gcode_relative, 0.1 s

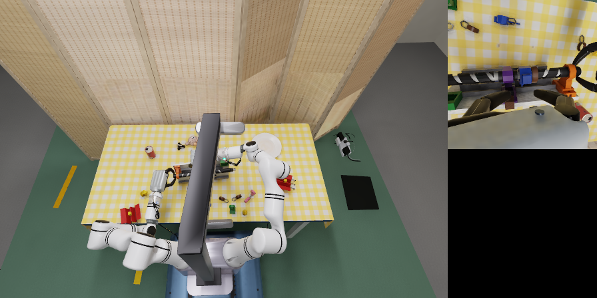R 417 51 276, 2 16 -99, -7 98 16, 31, tips -7 73 133, -6 127 140, -14 89 85, -32 88 81, -51 93 79. L 409 185 195, 42 -72 -55, 85 10 52, 22, tips 13 73 133, 16 119 139, 20 86 84, 37 87 77, 56 94 73. Camera -163 -44 1365, 53 -3 -85, -5 -100 1

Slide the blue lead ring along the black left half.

T1 G91 G1 X0.4 Y1.3 Z-4.2 A0.0 B0.0 C0.0 S28.7
T2 G91 G1 X0.0 Y0.0 Z0.0 A0.0 B0.0 C0.0 S0.0
